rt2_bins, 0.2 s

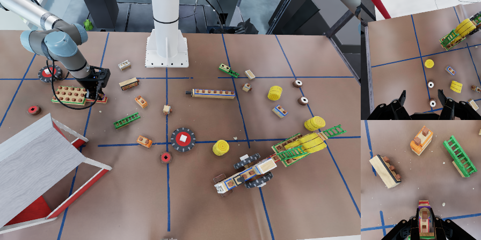R 349 -343 45, 0 0 -100, 99 -15 0, 31. L 462 818 257, 11 1 -99, -21 -98 -3, 87. Camera 803 5 700, -42 7 -90, 6 100 5

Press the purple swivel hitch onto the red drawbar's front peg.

0 128 128 128 128 128 128 193 128 128 128 128 128 128 0
